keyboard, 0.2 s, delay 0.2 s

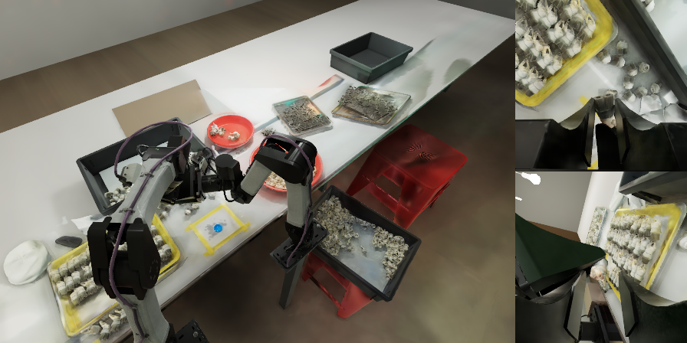R -262 691 484, -99 4 -11, 0 93 36, 39. L -292 679 474, -60 78 17, 3 -19 98, 23. Camera 837, 0 76 65, 100 0 0

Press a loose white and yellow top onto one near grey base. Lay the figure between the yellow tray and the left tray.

R> d22 r3 w4 L> a26 f1 s6 k1 e1 l1 x23
